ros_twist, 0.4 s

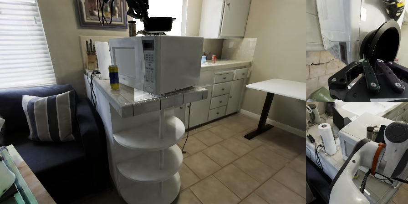R 666 -107 377, 65 -11 -76, 75 -12 65, 14. Camera 59 -628 271, 73 58 -36, 62 -78 -1

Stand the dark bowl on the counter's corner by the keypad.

twist: {linear: {x: -0.002, y: 0.000, z: 0.007}, angular: {x: 0.00, y: 0.00, z: 0.00}}
gripper: {position: 0.000}
